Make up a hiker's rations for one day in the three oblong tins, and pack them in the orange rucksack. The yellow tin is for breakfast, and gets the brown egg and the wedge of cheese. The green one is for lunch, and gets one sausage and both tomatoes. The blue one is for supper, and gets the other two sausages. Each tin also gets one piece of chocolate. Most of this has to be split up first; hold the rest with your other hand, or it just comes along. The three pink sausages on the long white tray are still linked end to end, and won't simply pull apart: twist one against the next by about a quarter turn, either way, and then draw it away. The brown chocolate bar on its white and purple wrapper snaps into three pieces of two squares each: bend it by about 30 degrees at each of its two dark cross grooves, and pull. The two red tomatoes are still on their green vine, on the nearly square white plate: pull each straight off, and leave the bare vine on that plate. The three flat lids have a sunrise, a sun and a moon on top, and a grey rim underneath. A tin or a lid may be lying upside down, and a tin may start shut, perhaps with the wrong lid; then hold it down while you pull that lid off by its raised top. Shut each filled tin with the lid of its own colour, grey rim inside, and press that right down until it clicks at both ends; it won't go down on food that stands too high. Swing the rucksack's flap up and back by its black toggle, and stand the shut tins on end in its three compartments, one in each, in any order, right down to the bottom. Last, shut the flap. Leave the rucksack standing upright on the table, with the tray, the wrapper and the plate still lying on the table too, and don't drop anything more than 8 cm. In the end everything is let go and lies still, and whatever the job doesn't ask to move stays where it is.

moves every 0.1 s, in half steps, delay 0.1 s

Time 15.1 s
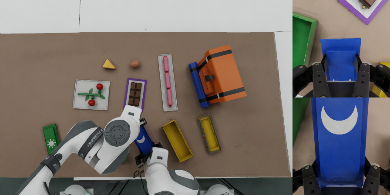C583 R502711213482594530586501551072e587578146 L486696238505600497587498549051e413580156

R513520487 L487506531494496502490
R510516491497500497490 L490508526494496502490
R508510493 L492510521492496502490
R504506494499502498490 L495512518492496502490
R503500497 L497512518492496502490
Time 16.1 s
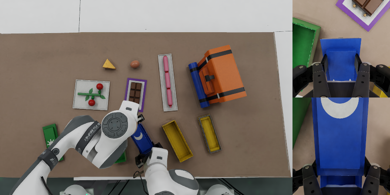C583 R501711213481594530585501552072e587578146 L484696242503600494587500550051e413581158

R506500498 L509504501
L510498497
L507494496
L506494494
L504496494
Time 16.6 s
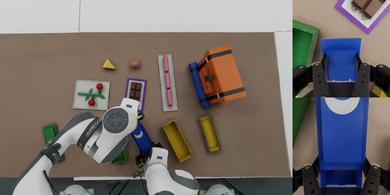C583 R502711213481594529586501552072e587578146 L484697243503600493587501550051e414582161

L504496494
L503496495
L501496496
L501496496
L499496496
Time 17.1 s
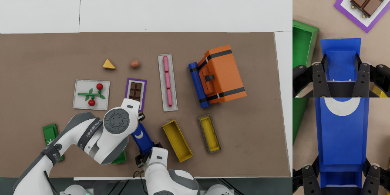C583 R502711213482594529586500551072e587578146 L484697243503600493587501549051e414582161

L499496498
L499498498
hold
hold
hold
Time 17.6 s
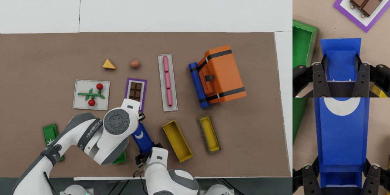C583 R502711213482594529586500550072e587578146 L485696243503600494587500549051e414582160

hold
hold
hold
hold
hold
hold
